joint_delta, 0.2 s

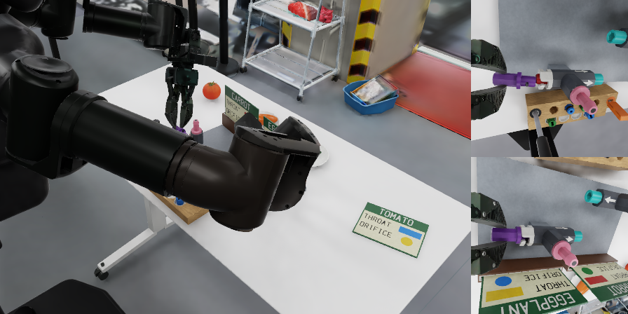R joints 104 -114 -78 -102 -26 13 23, 497 -218 83, 38 47 -79, 92 -11 38, 20. L joints -74 23 -87 -54 18 25 -87, 466 121 83, -43 -31 -85, -90 11 42, 20. Camera -183 -805 890, 53 56 -64, 73 -69 1

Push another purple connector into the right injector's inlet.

R479458489572444507610480 L500500500500500500500480
